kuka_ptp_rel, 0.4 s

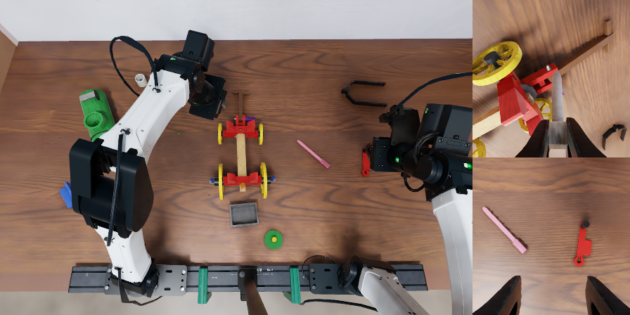R joints -11 67 58 -51 -5 -9, 284 -296 206, 51 -1 -86, -2 -100 0, 40. L joints -16 117 98 -51 16 -88, 435 71 143, 23 -34 -91, 89 -31 34, 11. Camera 56 27 794, 34 0 -94, 0 -100 0

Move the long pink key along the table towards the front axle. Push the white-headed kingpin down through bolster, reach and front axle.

R: GRIP(39.7)
L: PTP_REL {A1 -1.18, A2 2.77, A3 6.65, A4 -9.15, A5 5.21, A6 -12.75}
L: GRIP(0.0)
